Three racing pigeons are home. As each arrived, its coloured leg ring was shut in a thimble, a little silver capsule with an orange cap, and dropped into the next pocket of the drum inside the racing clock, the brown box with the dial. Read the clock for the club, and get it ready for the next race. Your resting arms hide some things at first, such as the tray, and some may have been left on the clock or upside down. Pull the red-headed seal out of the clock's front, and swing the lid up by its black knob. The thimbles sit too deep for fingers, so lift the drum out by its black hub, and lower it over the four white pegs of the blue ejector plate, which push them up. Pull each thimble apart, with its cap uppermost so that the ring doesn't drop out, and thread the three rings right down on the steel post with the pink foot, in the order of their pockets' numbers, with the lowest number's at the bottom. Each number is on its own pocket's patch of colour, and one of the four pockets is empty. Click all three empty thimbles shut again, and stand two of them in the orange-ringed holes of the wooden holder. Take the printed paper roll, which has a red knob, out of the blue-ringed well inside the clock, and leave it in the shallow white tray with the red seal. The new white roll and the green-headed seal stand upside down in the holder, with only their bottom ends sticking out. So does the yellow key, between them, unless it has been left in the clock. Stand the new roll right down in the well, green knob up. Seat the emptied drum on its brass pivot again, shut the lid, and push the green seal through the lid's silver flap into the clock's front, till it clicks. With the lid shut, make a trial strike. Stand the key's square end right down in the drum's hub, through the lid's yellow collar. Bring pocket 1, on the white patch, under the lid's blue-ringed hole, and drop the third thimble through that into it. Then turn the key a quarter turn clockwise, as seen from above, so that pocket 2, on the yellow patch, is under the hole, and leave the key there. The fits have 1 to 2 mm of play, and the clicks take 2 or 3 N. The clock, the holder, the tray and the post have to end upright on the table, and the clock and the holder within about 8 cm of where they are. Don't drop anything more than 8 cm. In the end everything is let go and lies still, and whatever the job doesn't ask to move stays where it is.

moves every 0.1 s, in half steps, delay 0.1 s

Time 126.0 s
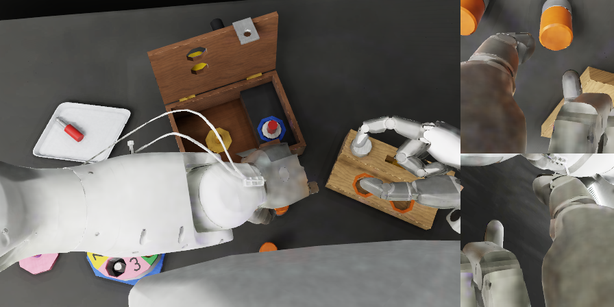C574 R544662294406531488511495401042e635603234 L522703290501600500577499564035e440599262

L487390507499494496500
L474384514496494496500
Re502508490 L467386515494492494500
R470512493504494490500e496518499 L439408526490488490500
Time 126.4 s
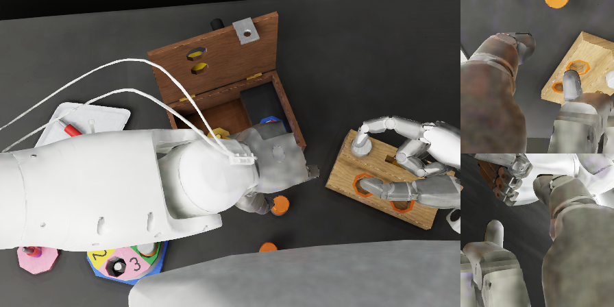C574 R543663294406533488512495401042e634604235 L515677292507600496573498568035e427586257

R442530478507490482500 L412430533487484487500
R414534475510486476500 L396452537487480484500
R396542471513482470500 L391466540486480483500
R389542469514480469500 L392472538485482484505e451488450
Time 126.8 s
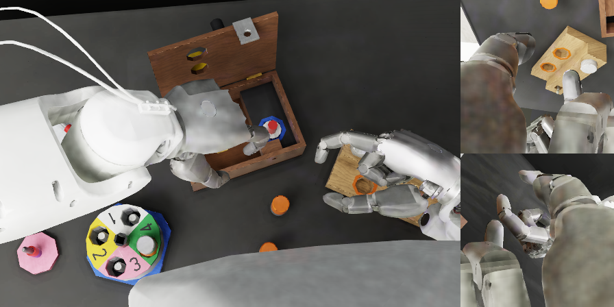C574 R524672288418553481522500403042e628610241 L494667299519597486563499578036e414580247

R386542469514480469500 L394474537486482486505e461490457
R386542469516480468500 L418480530490486490500
R384542468514480466500 L438486522492490491500
R384542468513480468500 L469492511496494496500
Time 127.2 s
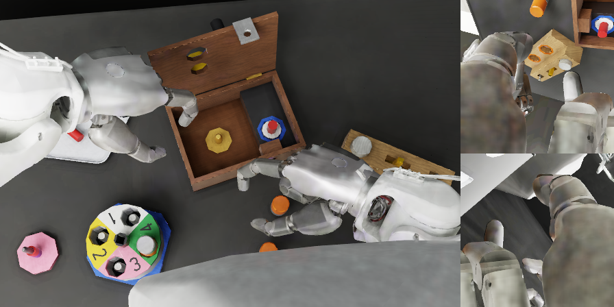C574 R500683281438575477537502407042e613619254 L478663305528594481556500583038e408580241

R383542466514480469500 L491498503
R384540465514480469500
R386540463514480469500
R403534469512484475500
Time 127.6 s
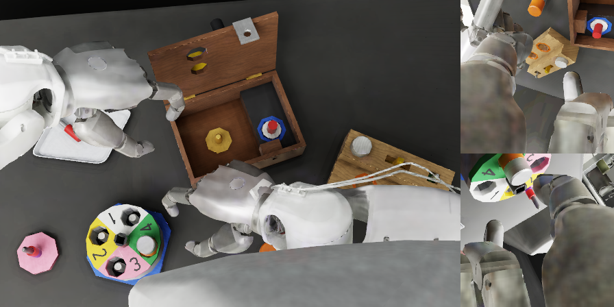C574 R480692276460589479549501413042e595624263 L477663305528594481555500583038e407580240

R420524475509486480500
R459512487504492490500
R486498494
hold
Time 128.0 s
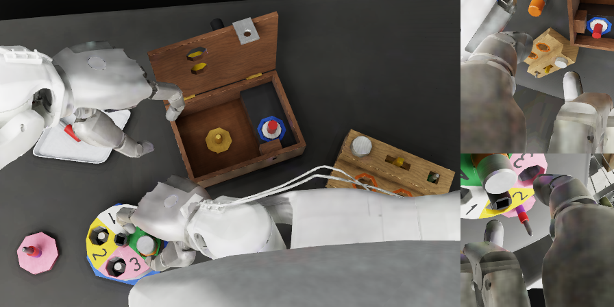C574 R470695272469593480554500416042e580627267 L477663305528594481555500583038e407580240

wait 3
R501514501
R501528501
R499526499
R499520499
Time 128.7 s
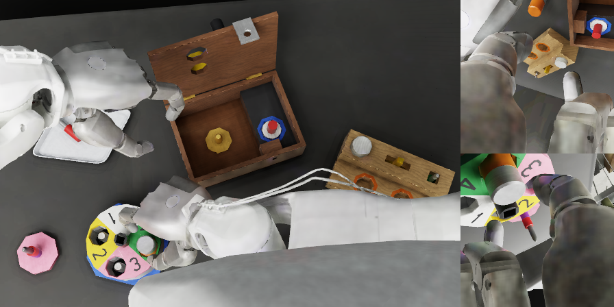C574 R470700273469593480554500416042e579628266 L477663305528594481555500583038e407580240

R500522500
R499526499
R500516497
R500504497
